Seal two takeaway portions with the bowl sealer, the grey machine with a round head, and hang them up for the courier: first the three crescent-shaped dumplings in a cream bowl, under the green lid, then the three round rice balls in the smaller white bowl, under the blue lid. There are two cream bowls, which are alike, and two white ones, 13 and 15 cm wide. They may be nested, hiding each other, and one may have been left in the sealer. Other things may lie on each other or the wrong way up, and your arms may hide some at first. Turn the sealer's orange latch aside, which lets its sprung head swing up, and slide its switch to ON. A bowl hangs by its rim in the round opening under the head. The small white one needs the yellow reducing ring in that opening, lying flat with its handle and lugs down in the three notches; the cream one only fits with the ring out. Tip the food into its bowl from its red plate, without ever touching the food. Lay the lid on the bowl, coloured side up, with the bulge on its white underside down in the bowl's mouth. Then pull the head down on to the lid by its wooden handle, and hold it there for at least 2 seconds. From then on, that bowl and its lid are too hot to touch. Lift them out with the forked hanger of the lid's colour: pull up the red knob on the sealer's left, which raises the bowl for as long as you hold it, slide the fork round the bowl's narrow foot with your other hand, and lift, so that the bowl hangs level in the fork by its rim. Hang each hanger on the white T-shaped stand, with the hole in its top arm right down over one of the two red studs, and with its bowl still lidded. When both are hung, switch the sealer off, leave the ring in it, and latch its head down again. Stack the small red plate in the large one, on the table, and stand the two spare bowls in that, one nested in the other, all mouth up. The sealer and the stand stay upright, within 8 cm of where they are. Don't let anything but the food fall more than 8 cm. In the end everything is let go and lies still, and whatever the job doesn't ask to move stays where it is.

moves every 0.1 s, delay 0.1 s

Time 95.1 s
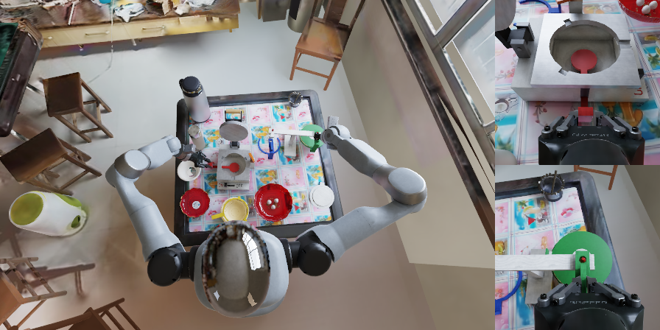C570 R594795402502590543600502491009e623682296 L448829373555583498497500400024e395693318

hold
hold
R500501500499500500525 L500500500500500500522
R500501499499500500525 L499500500500500500522
R501500499500500500521 L499499500500500500520
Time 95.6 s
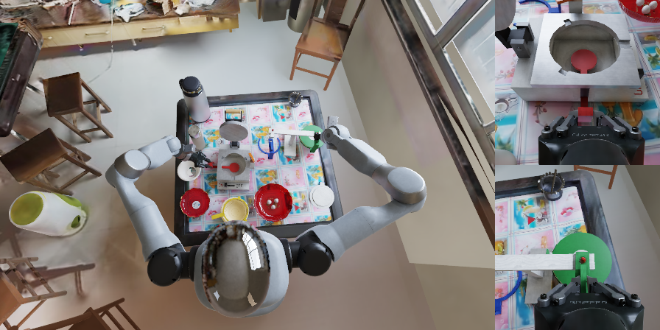C570 R593795402502591542600502491018e623681296 L448829372555583498497499400031e394692318

R501500499500500500507 L499498503501500500507
R501491494e500489495 L494490503
R500482490e502485489 L488482504
R499477490 L485478505
R499478489 L486479504
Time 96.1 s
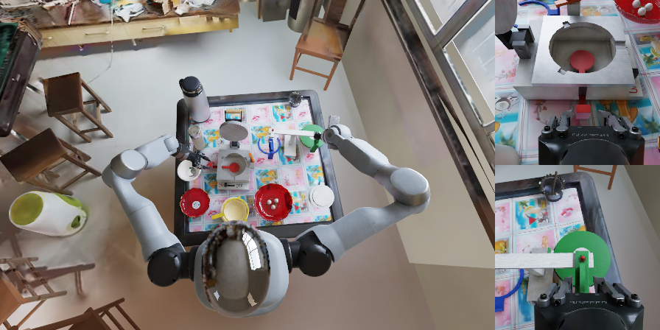C570 R593791400502590543600502491032e623678294 L445825372555583498497499400044e393690317

R501486491 L491486502
R500492495e499489495 L495491503
R501498496e497490500 L498496501
R501499498 L499498503
L499499503
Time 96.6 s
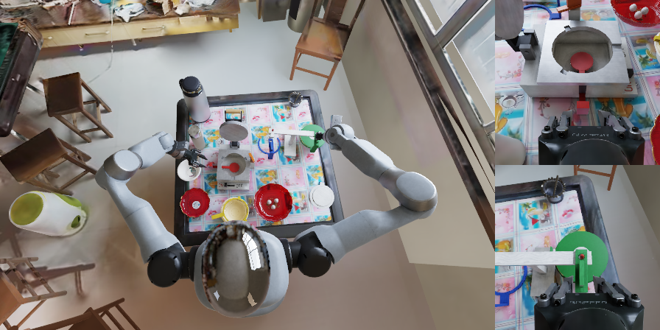C570 R593785397502590543600502491032e624674290 L442820372555583498497499400044e390686315

L499499503
L499499503
L499499503
L499499502
L499499502
hold
L500500502
L500500502
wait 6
L502499487499498501496
L505498473499497502500
L509496451498496503500
